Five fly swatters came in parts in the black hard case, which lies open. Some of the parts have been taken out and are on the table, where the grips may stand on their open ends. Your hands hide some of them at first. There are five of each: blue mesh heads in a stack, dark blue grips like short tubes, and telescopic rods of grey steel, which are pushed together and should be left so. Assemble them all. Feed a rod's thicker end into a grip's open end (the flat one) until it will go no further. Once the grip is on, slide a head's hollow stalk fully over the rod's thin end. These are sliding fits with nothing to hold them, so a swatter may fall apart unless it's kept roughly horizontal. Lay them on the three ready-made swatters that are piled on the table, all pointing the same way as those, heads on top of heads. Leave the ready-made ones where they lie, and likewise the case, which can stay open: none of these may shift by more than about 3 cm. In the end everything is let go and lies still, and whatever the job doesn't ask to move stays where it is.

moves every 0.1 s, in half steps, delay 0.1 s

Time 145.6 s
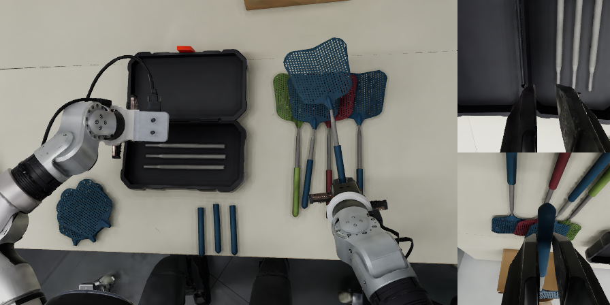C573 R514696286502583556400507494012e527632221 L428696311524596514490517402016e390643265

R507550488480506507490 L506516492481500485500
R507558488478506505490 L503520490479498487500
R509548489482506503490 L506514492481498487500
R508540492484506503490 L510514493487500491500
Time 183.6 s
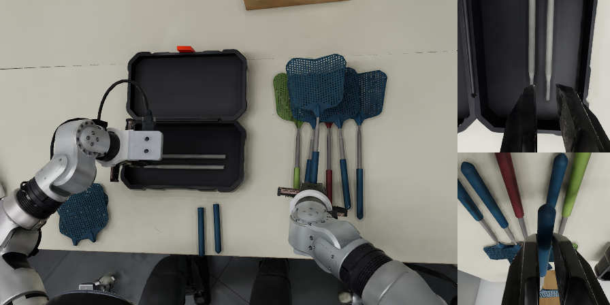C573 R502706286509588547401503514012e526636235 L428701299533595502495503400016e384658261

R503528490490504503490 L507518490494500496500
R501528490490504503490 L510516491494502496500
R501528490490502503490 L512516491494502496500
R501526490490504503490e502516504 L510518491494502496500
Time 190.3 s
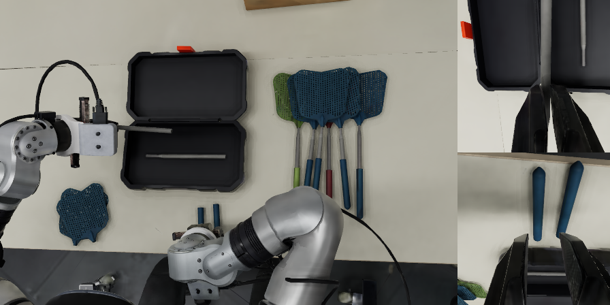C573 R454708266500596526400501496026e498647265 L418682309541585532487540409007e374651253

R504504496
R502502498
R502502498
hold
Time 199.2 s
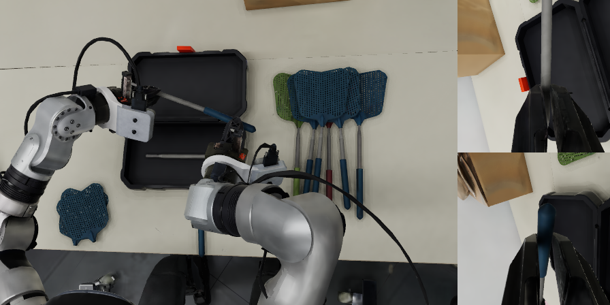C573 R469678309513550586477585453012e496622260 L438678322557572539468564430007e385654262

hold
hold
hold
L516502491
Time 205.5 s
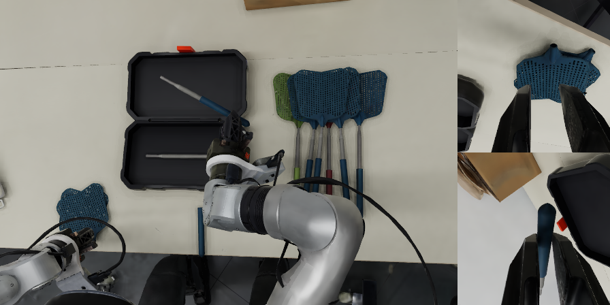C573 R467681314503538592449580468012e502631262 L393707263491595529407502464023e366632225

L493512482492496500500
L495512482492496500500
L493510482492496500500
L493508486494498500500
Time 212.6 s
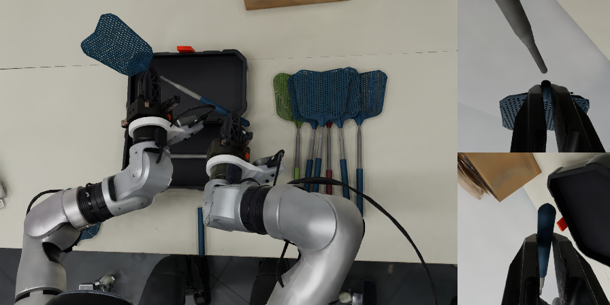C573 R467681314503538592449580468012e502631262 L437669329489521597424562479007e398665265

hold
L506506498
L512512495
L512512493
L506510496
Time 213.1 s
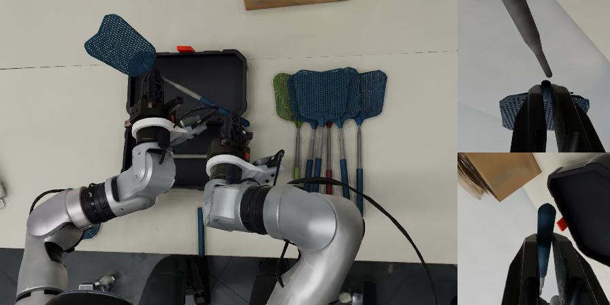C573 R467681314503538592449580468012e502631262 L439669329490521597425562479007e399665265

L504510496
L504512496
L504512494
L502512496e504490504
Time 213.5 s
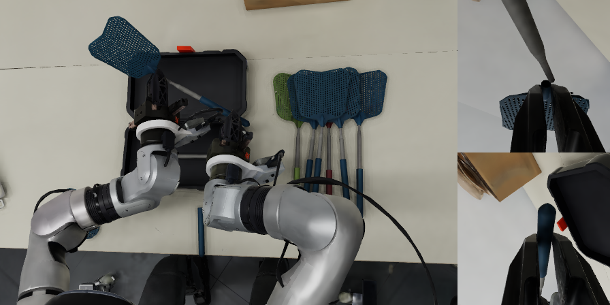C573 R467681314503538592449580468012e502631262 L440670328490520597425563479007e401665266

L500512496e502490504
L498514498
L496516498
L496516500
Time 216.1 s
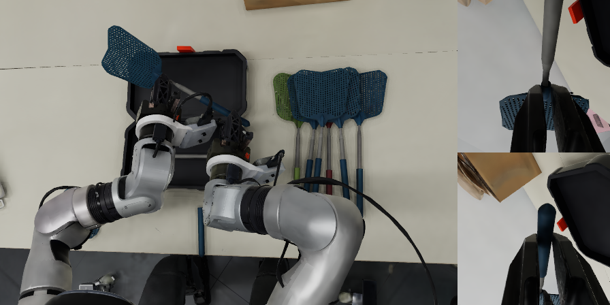C573 R467681314503538592449580468012e502631262 L442672327495540592449578464008e403664266

L514504491
L510502493
L510502495
L510500495
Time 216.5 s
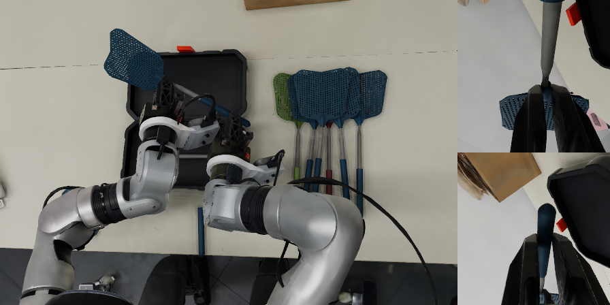C573 R467681314503539592450580468012e502631262 L443673326494540592450578463008e404665266

L508500498
L508500498502504500514
L508500498502504500513
L508500498502504500510
hold
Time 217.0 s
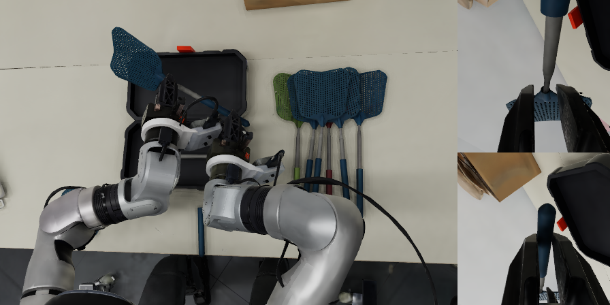C573 R467681314503538592449580468012e502631262 L444673326496539592449578464019e404665266

hold
hold
L495496490
L493490480
L495492482
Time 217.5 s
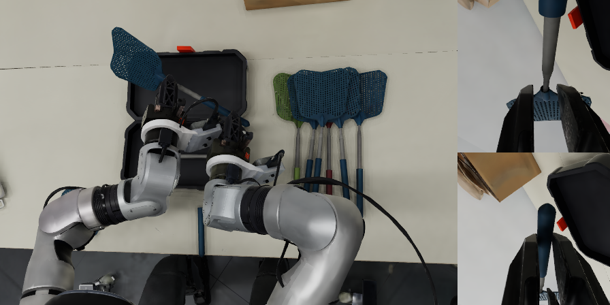C573 R467681314503538592449580468012e502631262 L444673325496539592449578465019e404665266

L498494492
hold
hold
hold
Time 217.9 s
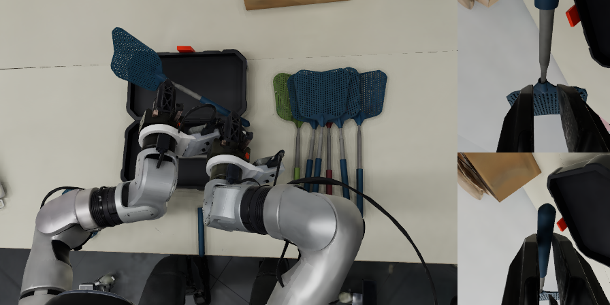C573 R467681314503538592449580468012e502631262 L444672323496539592449578465019e403665266

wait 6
L490494499
L478488497
R514498493496506504490 L466478494
R527498485490512509490 L463472490
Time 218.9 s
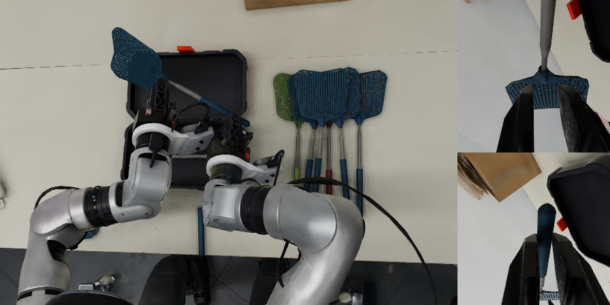C573 R467681314503538592449580468012e503631261 L440670323495538592449579465019e401663266

R550498469483520517490 L473488489490500497500
R560500459479526521490 L489506489481500491500
R566504452477528525490 L495524486471498485500
R559510451475528527490 L489532483465496482500
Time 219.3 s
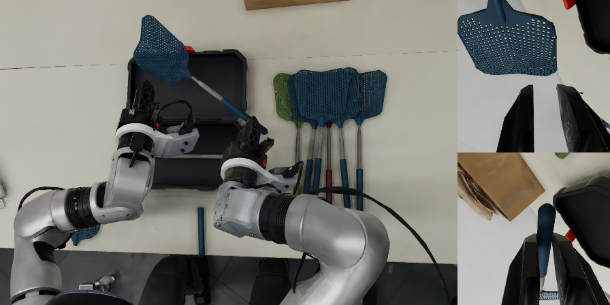C573 R477679309511546588438573470012e509629256 L436668322496544590452578459019e396661266

R560516453476526529490 L487538481459494480500e488482501
R554522453476524531490 L487544481455494478500e486480501
R550528453478524533490 L485546479455492478500
R548534453478524535490 L489548479455494478500
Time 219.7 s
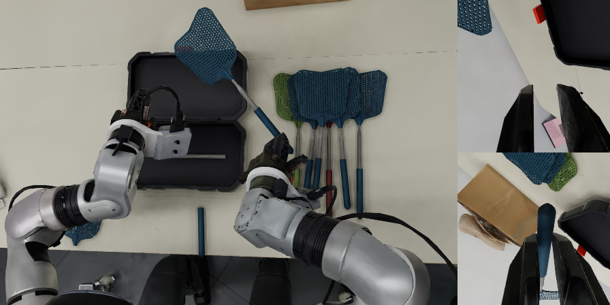C573 R488681302516559579422557474012e518628246 L434674319499564577463571441019e394659266

R546538456480524535490 L487542479457494478500
R548542455478522535490 L485542481455494478500e484490495
R544544456480522535490 L485544479455494478496e482486495
R546544454478522535490 L487544477455492478500
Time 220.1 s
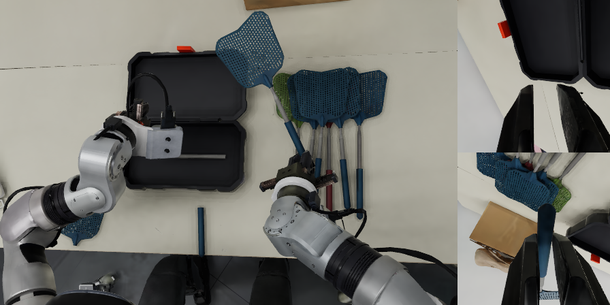C573 R498685296514569571409537482012e525630234 L432680315506581559474558423018e392659265

R546544456478522535490 L495548474455494478500
R548542455480524537490 L493548476457494478500
R546552454478522535490 L493552474455494478500
R546558456476522533490 L497550472457494478500e488500495
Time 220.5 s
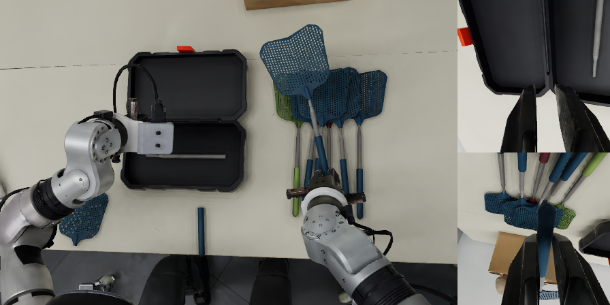C573 R507691289508578562402516493012e527632224 L430687311516592537484539409016e390658264

R530574468473516523490 L499550472457494478500e488496495
R519580481475510515490 L496550470459494480500
R503568490482506509490 L501540478469496484500
R506556494486506507490 L499536480473496485500
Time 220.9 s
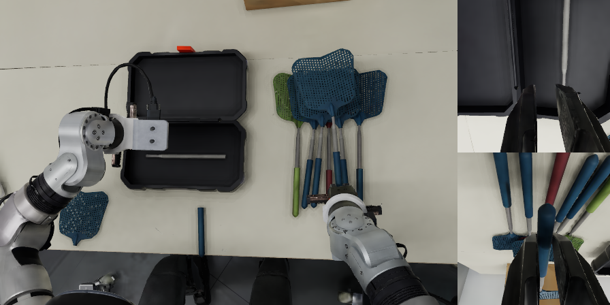C573 R512703285503586550400504498012e527633225 L430695307526595515491518402016e389659263

R504550494488506505490 L501532482473498485500e496498498
R504548494488504503490 L501532480473498487500e496494498
R504532494492504502490 L499526484480498491500
R504518492494504502490 L503524488488500495500
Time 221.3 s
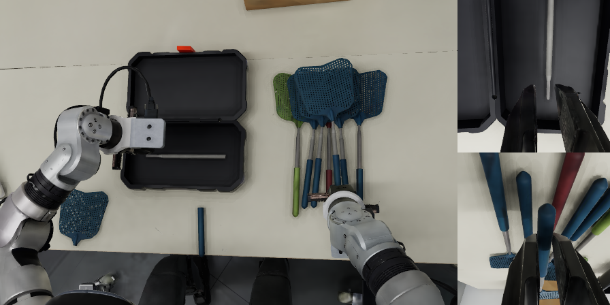C573 R512710285502589545400503499012e527634231 L429699304533595502494505400016e388659263

R502512492496504502490 L504522494494500496500
R499510490496504502490 L506524494
R499510490e504510494 L506524494496500498500e500494502
R501510488e504508492 L506522494e500492502
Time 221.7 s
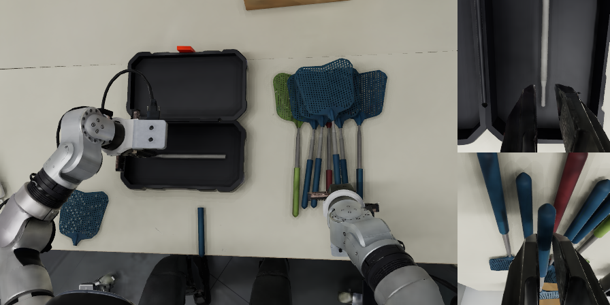C573 R513711286503589545400503500012e526634232 L430702304534594500494502400016e389660263

R498504494 L504524492494500498500
R498496504 L506520494494500498500
R502506492 L504514496
R502506492 L500510496
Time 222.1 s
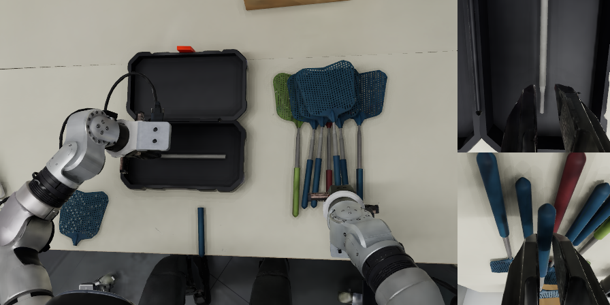C573 R513712285502590544400502500012e527635232 L431705303535594498494500400016e389659263

R500502496 L500508496
L500506496
L500506496
L500506498
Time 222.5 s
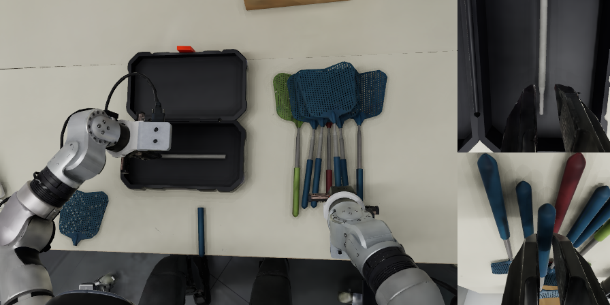C573 R513712285502590544400502501012e527635232 L431705303535594498494499400016e389660263

L500504498
hold
hold
hold
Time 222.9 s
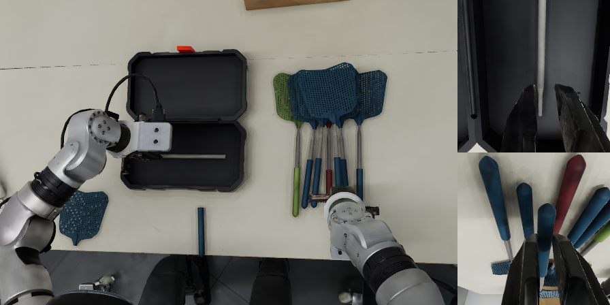C573 R513712285502590544400502501012e527635232 L431706303535594497494499400016e389660263

hold
R500504502496500502490 L506516502
R500510502492500500490 L510534501
R500512504490498501490 L512542503502498500500
R500512508488498501490 L510540503
R500512508488500501490 L508532504
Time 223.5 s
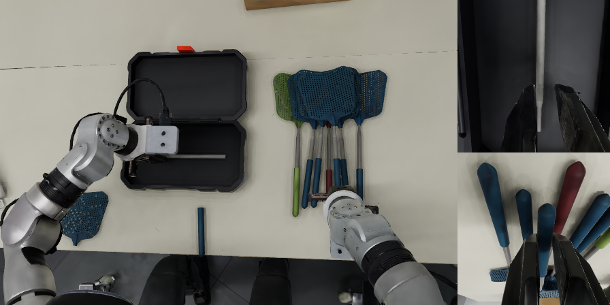C573 R513714284502592539400502501012e526636234 L433711302536593496495498400016e391663263

R498510508490500501490 L506526504
R500504506 L504522504
R500500506 L504520502
R498498506500498502514 L502512502
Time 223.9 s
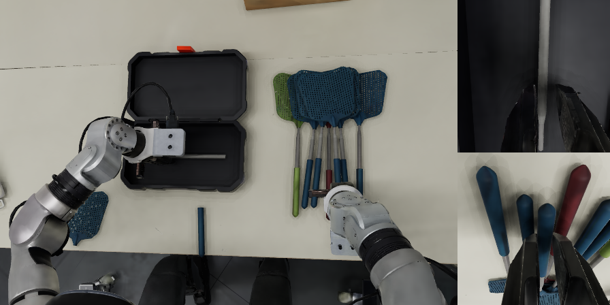C573 R513716285502594534400502501012e526637237 L435716302536593497495499400016e392665263

R496498506502498502511 L500504502
R498496506502498500509 L498502502500500502484
R498498504 L498502502500500502484
L498502502502500502494
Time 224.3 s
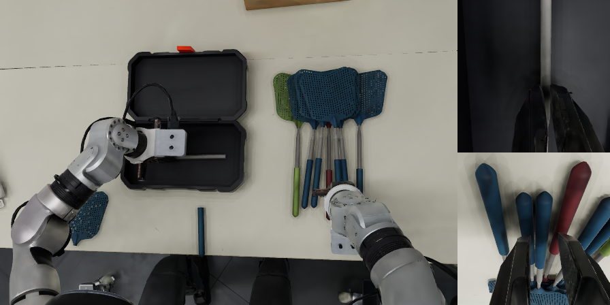C573 R513716285501594534400501501022e526637237 L435716302536593497495499400007e393665263

L498502502502500502494
L498502502502500502494
R500490498
R500480494
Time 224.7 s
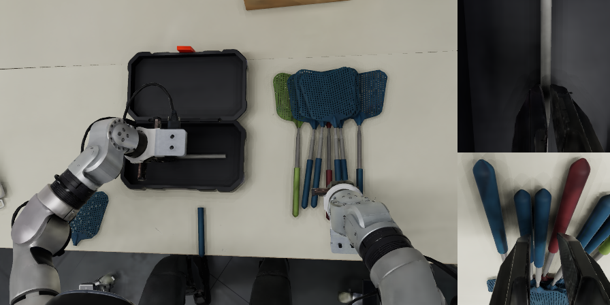C573 R513716286501594534400501500022e526636237 L435716303536593498495499400007e393665263

R501462486498500500505
R501450482498500500505
R477460481 L494476500
R455480478494500502500 L490452499
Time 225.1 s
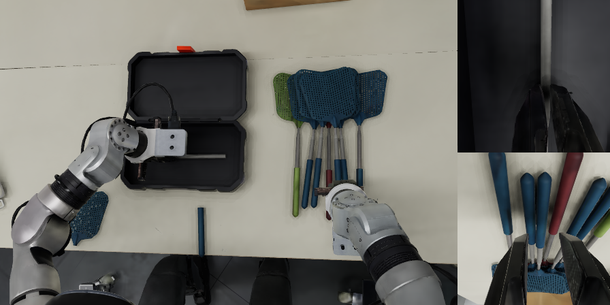C573 R513708285502593536400502500026e526634233 L435716303536593498495500400007e392665263

R435488477494500502500 L484426503504502498494
R429486480494500502500 L488412507508504494494
R425484482 L488408509512504493494
R447490487 L498436504508504494494
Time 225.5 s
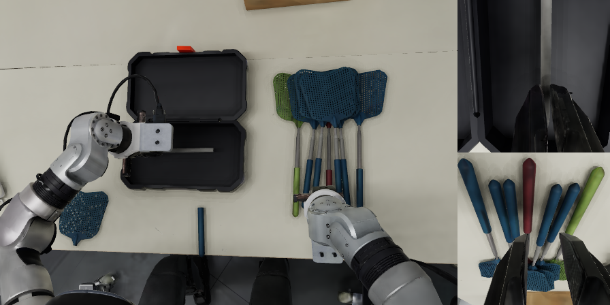C573 R503706281502594533400502500026e526633233 L430706304534594502496504400007e388660263

R445490485498500502500 L493442510516506493494
R437490481 L481442517524508493494
R425488478496498502500 L473432523530510492494
R423488476 L477434525532512490494e463470478
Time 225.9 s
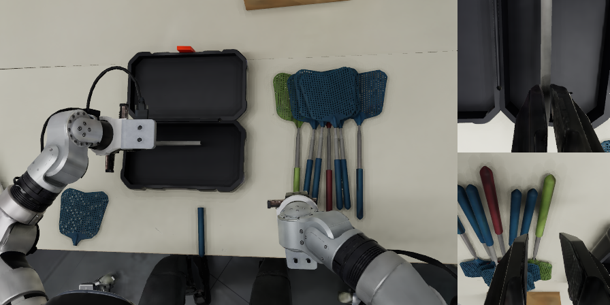C573 R493704279502595532400502498026e524633238 L425697306535593510494513401007e384656261

R423490476496502502500 L477434525532512490494e465472476
R425492476496502502500e479522549 L477438521530510490494
R427496474e473528556 L487444519528510493494
R423496474496502502500 L489450517524508493494
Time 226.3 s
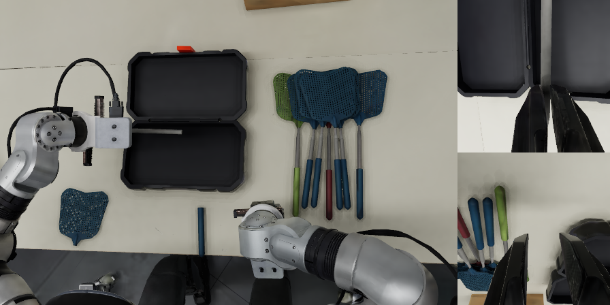C573 R480703275501595530400502498026e520635247 L419688310537590524490530405007e378652257

R427494476 L491456515520508493494
R432502472 L496468508514506493494
R430506470496504500500 L500480504508504494494
R432506472 L504486502
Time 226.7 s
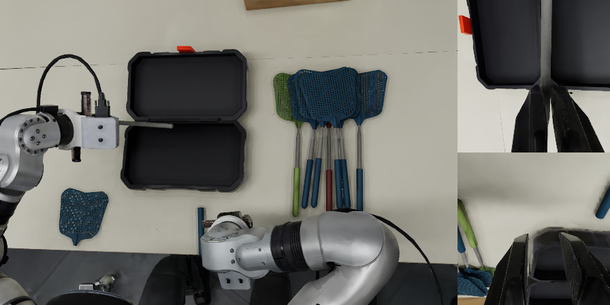C573 R465703270500596529400501496026e511640257 L417684312539586531487539409007e376651255

R441504475 L504486502
R451504481498504500500 L504486502
R457504482 L504488502
R465502488 L502490502
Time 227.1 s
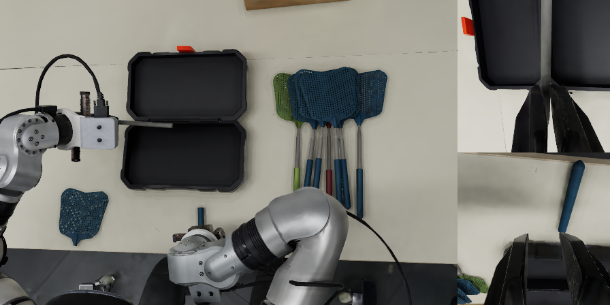C573 R454705265500596527400502496026e499645265 L417683312541586532487540409007e375651254

R471502489e457494512 L502494502
R480500495e466484508 L500496500
R490508495
R494514492
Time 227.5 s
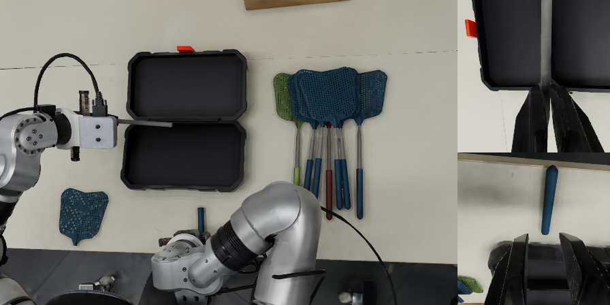C573 R449705264500596528400501496026e491646267 L418682312542585532487540409007e375651254

R492514494
R492514494498500500500
R490514497e480494503
R490512495e480490503
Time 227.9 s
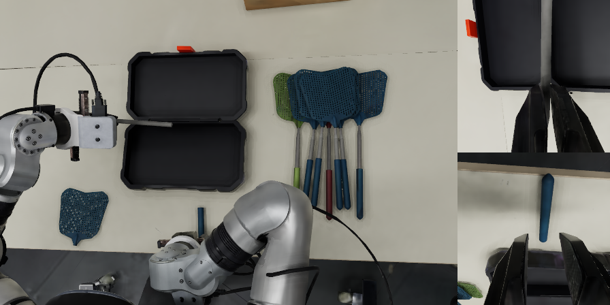C573 R448707263500596527400501497026e488646268 L418682312542585532487540409007e375651254

R498508496
R502506496
hold
hold
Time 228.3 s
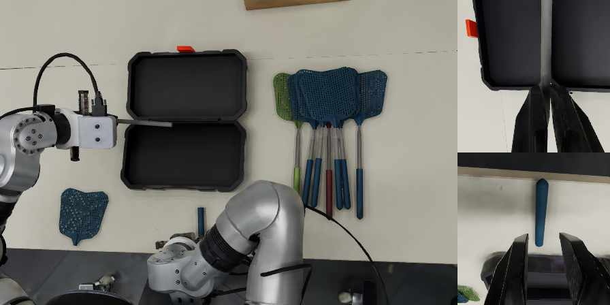C573 R447708262501596526400501497026e486646268 L418682312542585532487540409007e375651254

hold
hold
R500516498
R500534498498500500500
R498544502
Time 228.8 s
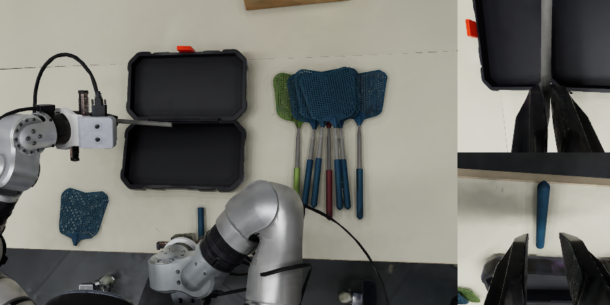C573 R447710262501597526400502497026e485646268 L418682312542585532487540409007e375651254

R498544504
R498536504
R500530502
R500524502
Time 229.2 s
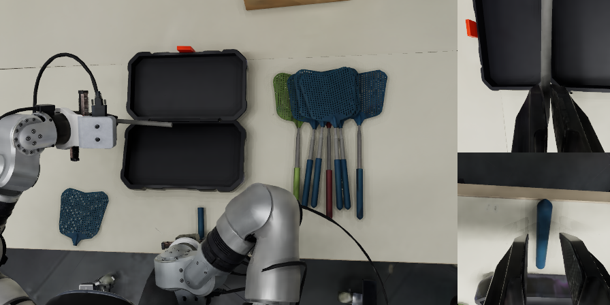C573 R447717262501597525400502497026e484651268 L418682312542585532487540409007e375651254

R500522500
R498512500
R500506500
hold
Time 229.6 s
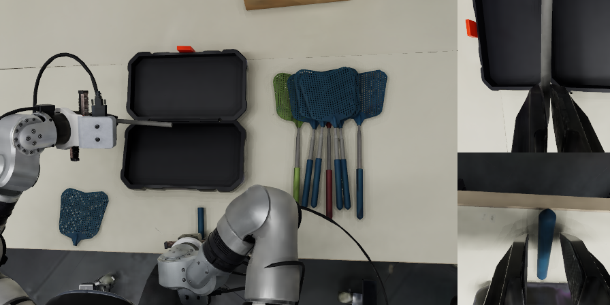C573 R447720262501597526400502497026e484653268 L418682312542585532487540409007e375651254

hold
R500500498498500500474
R498500498498500500474
R500500498498500500487
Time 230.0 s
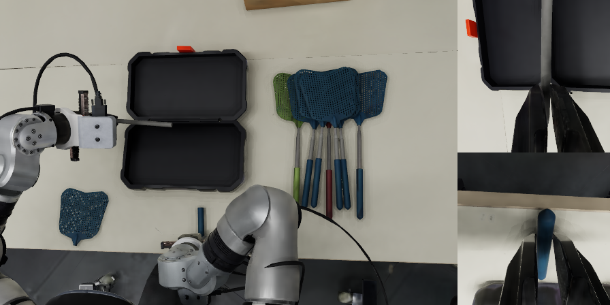C573 R447720263500597526400501497013e484653267 L418682312542585532487540409007e375651254

R500500498500500500490
R500500498500500500490
R500500498500500500490
R500476500 L502500504
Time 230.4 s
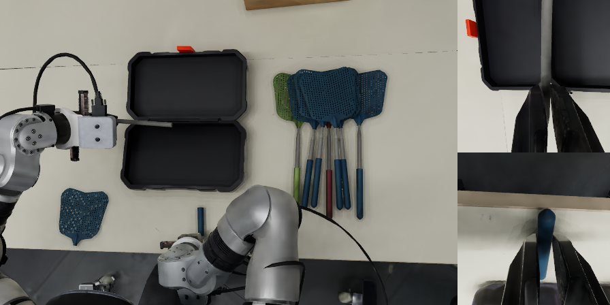C573 R447720263500597526400501497012e484652268 L418682312542585532487540409007e375651254

R500450502 L502498506504500500494
R505428514502496496490 L502498508
R509420520504490492490 L503498510506500500494
R511424519503488490490 L503498510
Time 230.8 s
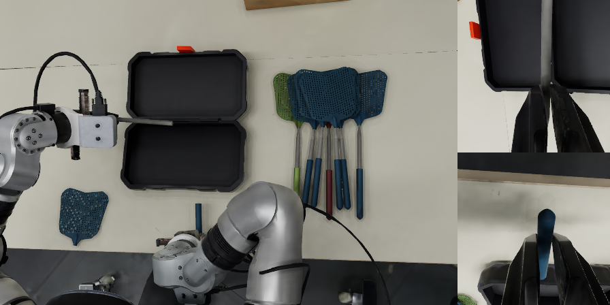C573 R448711264502596527400503497012e486647268 L418681313542584533487541410007e376651255

R520434529507480486490 L503496514508502500494
R528444541513474479490 L503496516510502499494
R524464535511480483490 L503496514508502500494
R524466537511478481490e507446484 L505496516508500500494
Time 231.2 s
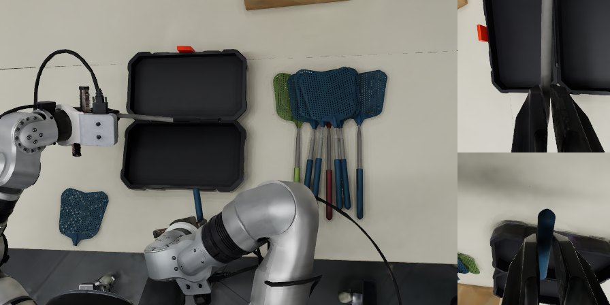C573 R451700270507594533402513485012e490635266 L419680314543583536486545412007e376651255

R528458547513476477490e509440480 L505496518510500499494
R528466541511482481490 L505496516510500499494
R530470538509480480490 L505494518512502499494
R533462548513476477490 L505494522512502499494
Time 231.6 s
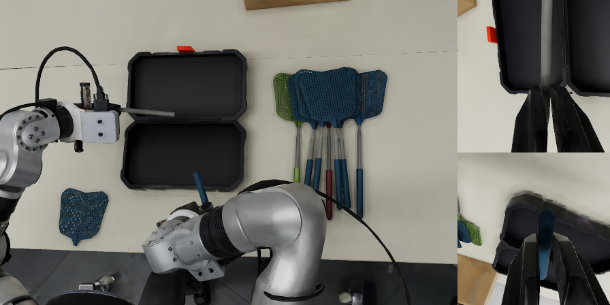C573 R455694276513590541407525474012e492627263 L420680317544581540486550414007e376651256

R535454562518470471490 L507492524514502499494
R535458560520470471490 L507492526516502499493
R533466558520470471490 L507488526516504499493
R531470558520470471490 L509488526516504499493
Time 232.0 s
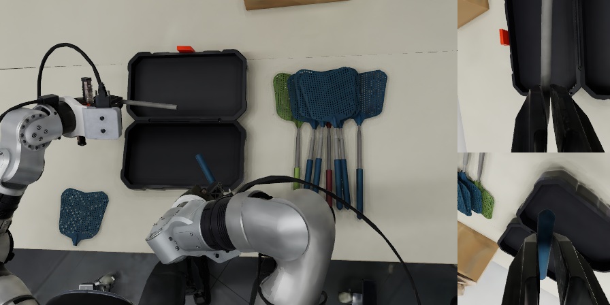C573 R461687285518584552418542461012e494621261 L421679320545577545485556419007e377652256

R527476559520468471490 L515492521514502499493
R525478557522468471490 L523494515514502499493
R523480557522470471490 L528496505510500499493
R523478557524470471490 L528500497
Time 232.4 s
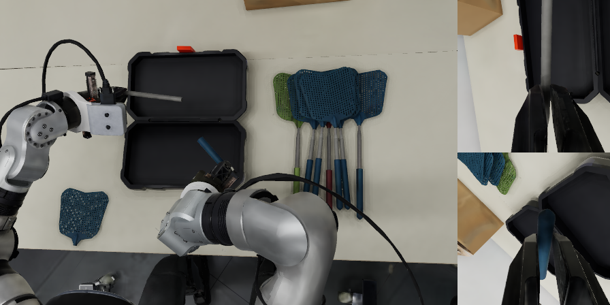C573 R464684293520574564435559452012e494620259 L424677323547573550484562424007e379653257

R521478559524470471490 L526504493
R521478559524468471490 L522504493
R521478555523472473490 L518504493
R521478549521476475490 L514504495
